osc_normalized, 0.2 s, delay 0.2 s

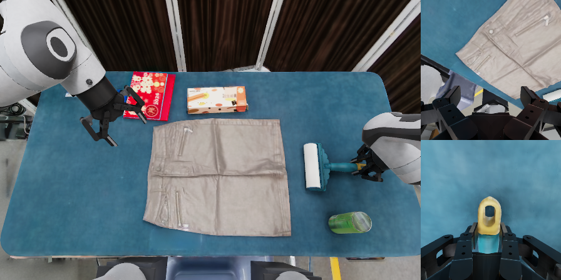R 398 -483 49, 0 17 -99, -100 0 0, 29. L 397 221 275, -36 -38 -85, 72 -69 0, 85. Camera 153 6 858, 37 1 -93, 4 -100 1

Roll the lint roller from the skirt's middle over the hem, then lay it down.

[0.003, -0.014, -0.033, 0.006, 0.007, 0.007, 1.00, -0.003, 0.000, -0.002, 0.000, 0.000, 0.000, -1.00]
